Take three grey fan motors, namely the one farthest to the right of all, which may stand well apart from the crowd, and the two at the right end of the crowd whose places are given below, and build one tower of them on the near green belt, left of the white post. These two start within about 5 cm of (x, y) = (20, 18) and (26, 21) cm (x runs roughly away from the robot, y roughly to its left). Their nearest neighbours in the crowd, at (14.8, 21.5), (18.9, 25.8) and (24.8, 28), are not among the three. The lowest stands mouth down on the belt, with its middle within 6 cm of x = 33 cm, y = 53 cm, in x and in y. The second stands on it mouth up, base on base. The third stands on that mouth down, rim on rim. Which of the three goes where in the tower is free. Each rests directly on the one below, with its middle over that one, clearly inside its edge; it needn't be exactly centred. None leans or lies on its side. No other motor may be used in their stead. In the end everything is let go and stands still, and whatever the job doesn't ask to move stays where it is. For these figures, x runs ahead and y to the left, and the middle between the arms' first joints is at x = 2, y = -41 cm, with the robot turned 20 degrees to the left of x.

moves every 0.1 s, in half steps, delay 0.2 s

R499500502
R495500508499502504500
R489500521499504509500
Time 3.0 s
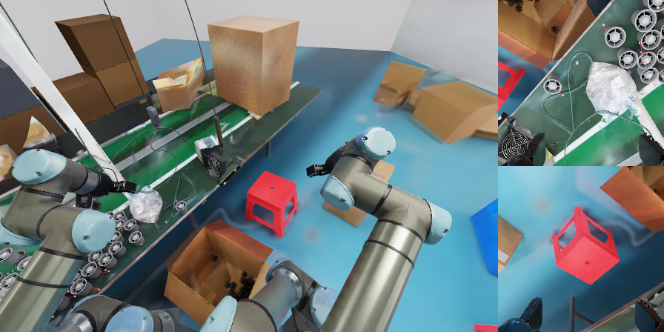C546 R565637374495588548400499491087 L383640358494589545400497492088

R481500533498504513500
R474502543496506517500
R466504552496508521500
R457508563492510526500
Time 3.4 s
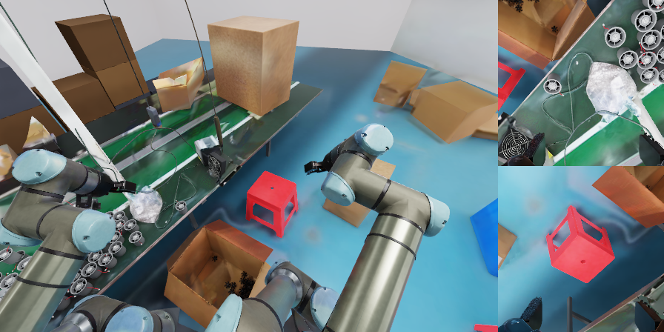C546 R563638378491588547400493494087 L383640358494589545400497492088

R447510570490510529500
R436516576488512530500
R426522581486514532500
R412528584483516534500
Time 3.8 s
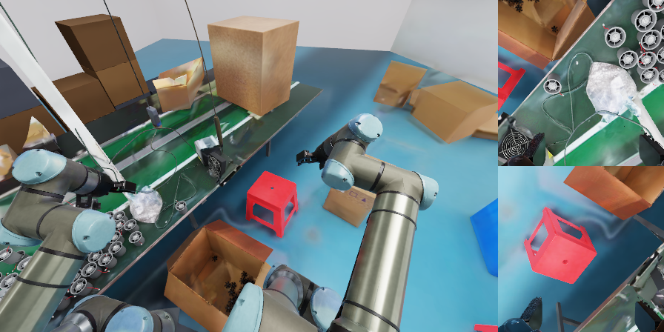C546 R554640389479588543403476501087 L383640358494589545400497492088

R401534586477516535500
R387542586473516535500
R374552583469516532500
R360560576468518531500
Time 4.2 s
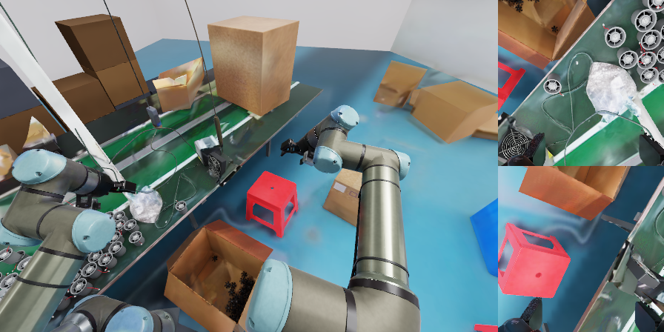C546 R538645404464586535411457514087 L383640358494589545400497492088

R348568568464518529500
R339576560460518529500
R330584549458516525500
R324592536455516521500
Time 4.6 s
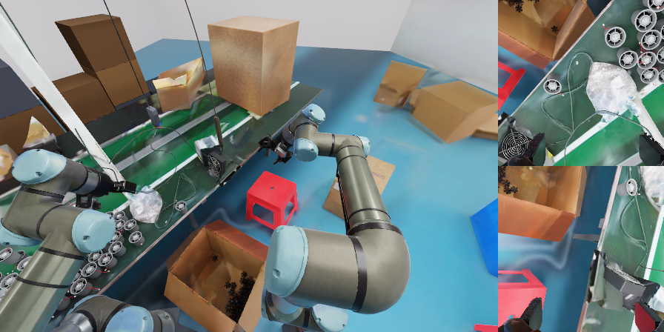C546 R512657418450584522423446535087 L383640358494589545400497492088

R317596521453516517500
R318602508452516514500
R318604493453516510500
R325606479455514507500
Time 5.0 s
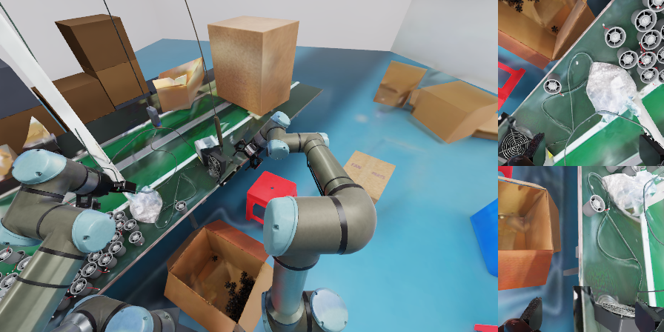C546 R480674424441581503435450558087 L383640358494589545400497492088

R330606468455514504500
R340604456457512500500
R352602449458512499500
R365594443463510498500
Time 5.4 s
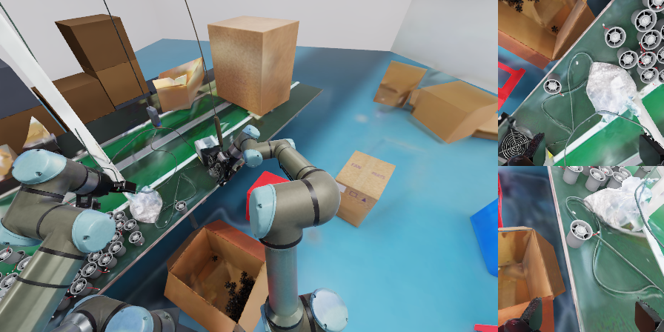C546 R448693420437576486443467576087 L383640358494589545400497492088

R381588444466508497500
R396578444472506496500
R413568450476506494500
R430554457480506494500
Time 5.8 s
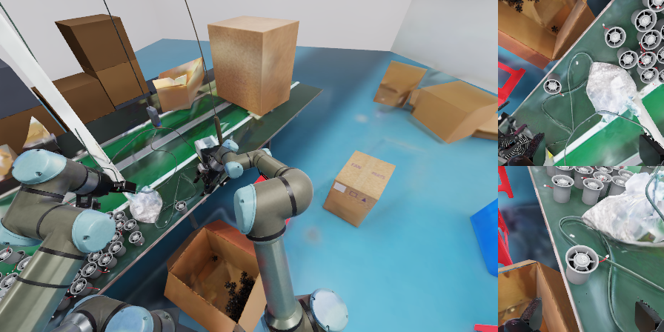C546 R424710409437573472448487584087 L383640358494589545400497492088

R451540468486504496500
R473524480491502499500
R487510491
R496502499
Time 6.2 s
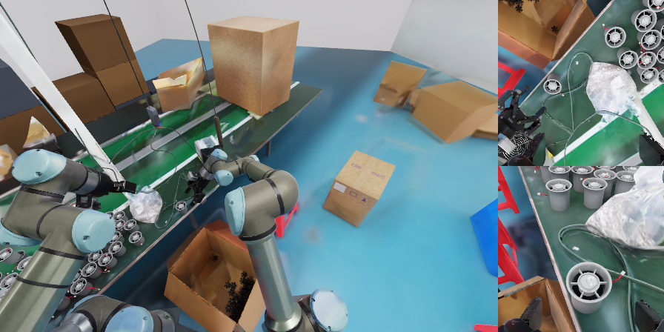C546 R412720402439571466450499587087 L383640358494589545400497492088

hold
hold
hold
R498504499500508500487
R498506496500518500487
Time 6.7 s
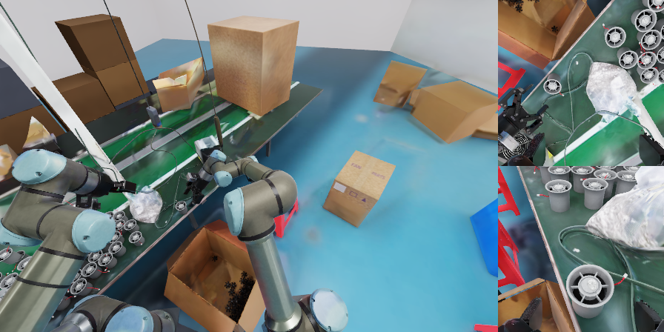C546 R411721402438571465451500587087 L383640358494589545400497492088

R497510493500530500488
R495508492500536500500
R495508492500536500500
R497508493500534500500
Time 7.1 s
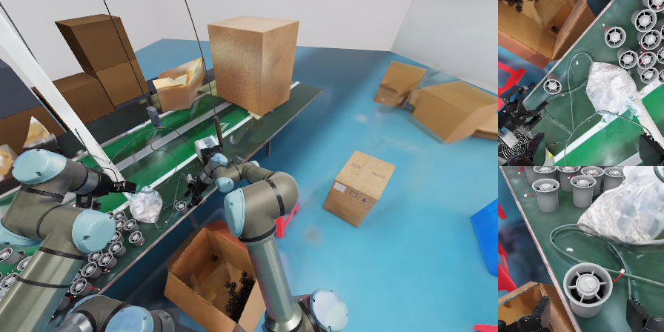C546 R411722401434571473462500593074 L383640358494589545400497492088

R494510494500524500500
R492512495500516500500
R486514496501506498500
R484520495
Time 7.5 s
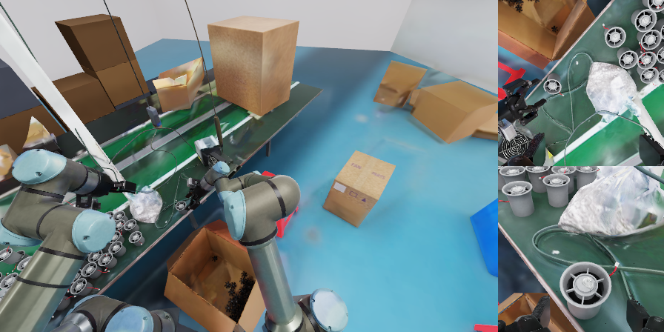C546 R410724400430570486481500598075 L383640358494589545400497492088

R482520495
R481520497
R482520498
R482520498
